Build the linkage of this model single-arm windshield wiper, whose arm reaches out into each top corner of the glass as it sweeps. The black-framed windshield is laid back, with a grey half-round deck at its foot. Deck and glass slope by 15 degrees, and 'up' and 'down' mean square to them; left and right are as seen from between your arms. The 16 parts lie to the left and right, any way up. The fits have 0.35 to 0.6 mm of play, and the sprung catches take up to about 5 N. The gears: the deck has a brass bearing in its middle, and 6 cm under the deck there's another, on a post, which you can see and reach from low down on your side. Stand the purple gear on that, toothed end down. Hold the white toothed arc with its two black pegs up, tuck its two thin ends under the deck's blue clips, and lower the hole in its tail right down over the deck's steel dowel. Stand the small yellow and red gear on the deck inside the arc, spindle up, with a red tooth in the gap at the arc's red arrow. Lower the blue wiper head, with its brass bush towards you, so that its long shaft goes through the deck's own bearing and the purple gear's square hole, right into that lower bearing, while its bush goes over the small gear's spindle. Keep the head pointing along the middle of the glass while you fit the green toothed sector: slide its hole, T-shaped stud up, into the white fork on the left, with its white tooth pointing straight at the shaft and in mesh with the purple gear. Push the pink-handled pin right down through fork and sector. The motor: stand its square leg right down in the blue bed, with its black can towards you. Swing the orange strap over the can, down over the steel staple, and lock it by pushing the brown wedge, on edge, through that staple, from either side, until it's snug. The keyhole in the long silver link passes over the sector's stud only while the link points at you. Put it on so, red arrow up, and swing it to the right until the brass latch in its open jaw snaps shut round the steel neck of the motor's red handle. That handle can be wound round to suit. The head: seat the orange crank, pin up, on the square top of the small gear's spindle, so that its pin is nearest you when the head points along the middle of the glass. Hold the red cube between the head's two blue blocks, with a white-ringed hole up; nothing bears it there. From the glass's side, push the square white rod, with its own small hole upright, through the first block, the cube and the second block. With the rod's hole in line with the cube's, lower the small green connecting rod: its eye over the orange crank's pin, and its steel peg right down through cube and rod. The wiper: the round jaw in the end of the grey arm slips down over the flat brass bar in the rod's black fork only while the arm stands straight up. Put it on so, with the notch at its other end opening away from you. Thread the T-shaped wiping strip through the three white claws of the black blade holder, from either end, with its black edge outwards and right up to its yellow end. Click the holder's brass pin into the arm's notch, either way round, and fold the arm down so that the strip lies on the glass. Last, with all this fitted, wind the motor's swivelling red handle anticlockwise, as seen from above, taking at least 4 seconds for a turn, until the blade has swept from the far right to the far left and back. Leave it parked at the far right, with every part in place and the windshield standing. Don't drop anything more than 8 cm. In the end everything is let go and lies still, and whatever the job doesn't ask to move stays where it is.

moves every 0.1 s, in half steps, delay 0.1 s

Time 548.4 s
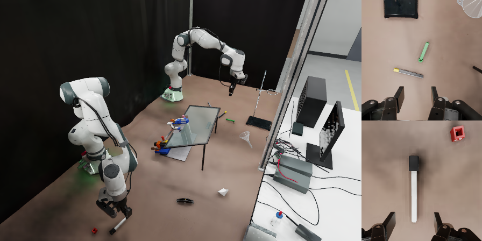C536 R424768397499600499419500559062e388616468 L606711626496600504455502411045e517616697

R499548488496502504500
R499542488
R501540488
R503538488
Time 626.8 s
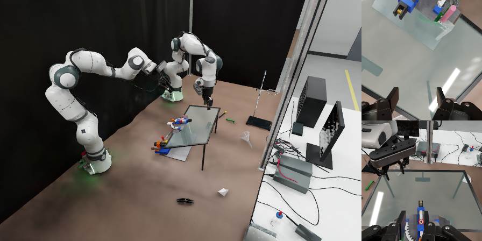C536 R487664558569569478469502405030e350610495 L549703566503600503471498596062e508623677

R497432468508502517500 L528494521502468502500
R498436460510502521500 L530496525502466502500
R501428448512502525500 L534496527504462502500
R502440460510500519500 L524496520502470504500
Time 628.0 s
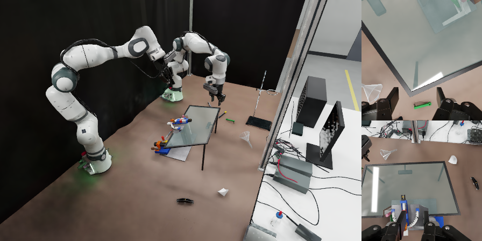C536 R489643534542590486463503407030e355609490 L568703578502600509434495575062e511623679

R524496438512502519500 L525506514502468502500
R520504436512502519500 L527510515502466502500
R521508424512502523500 L533514517502462502500
R520504440510502517500 L525512510502470502500
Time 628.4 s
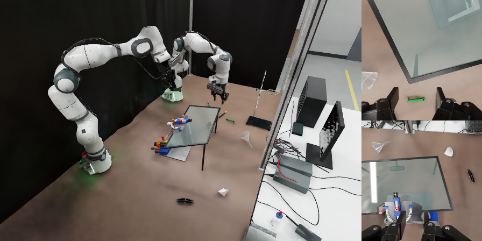C536 R491644523532594490461504408030e359609490 L573703582502599511425494565062e513623680

R522510438510502517500 L527516511502468502500
R520516436510502517500 L529520511502466502500
R519522425512502519500 L535524513504462502500
R517514441511500515500 L526522506502470502500
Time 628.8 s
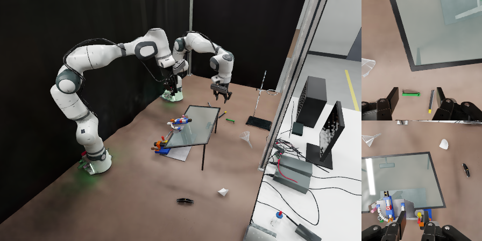C536 R493647512523597493459503409030e363609489 L578705587501599512416494554062e514623680

R518518439511502515500 L528526505502468502500
R518524437511502515500 L530530505502466502500
R517530427512502517500 L537534509504462500500
R517522443511502513500 L530528503502470500500
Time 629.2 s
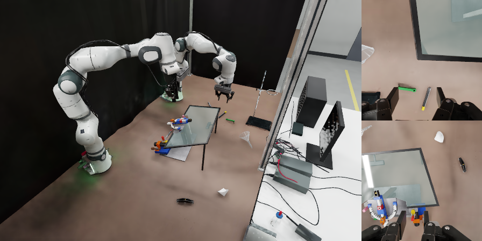C536 R494651502515599496458503409030e368609489 L583707591499599513409494542062e515623681

R518526439511502513500 L530532503502470500500
R518530439511502513500 L532534503502466500500
R517536429511502515500 L538538505502462500500
R515526445509502511500 L530532499500470500500
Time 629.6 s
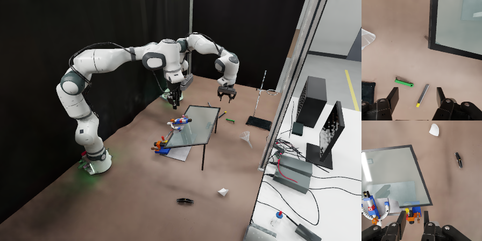C536 R495657492507600500457502410030e373610488 L588710595498599515404494529062e517624680

R515530441509502509500 L532536499500470500500
R516534439509502507500 L534540499500466500500
R514540431509502509500 L538546503502462498500
R511530445510502505500 L530538497500470498500
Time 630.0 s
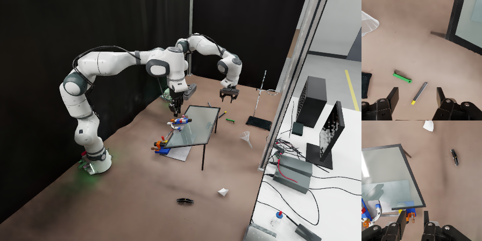C536 R497663483501600502456502410030e377610487 L593714599496599516401493515062e519625680

R511534443508500503500 L532542499500470498500e528524482
R513538441506500501500 L532546499500466498500e528526484
R514546433 L538550505502462498500
R515538447506500499500 L530542499500470500500
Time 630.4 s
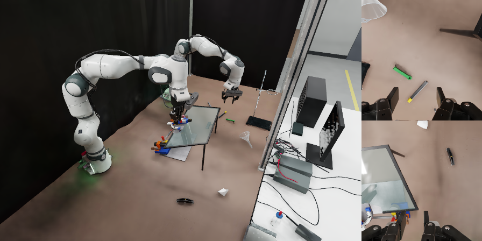C536 R497669473497600503455502410030e380611486 L597718603494598517400494501062e521627679

R513544445506502497500 L530546497500470498500
R511548441506502497500 L528550497500468498500
R512556433505500494500 L532556501502462498500
R509546447505500494500 L526548496500470498500
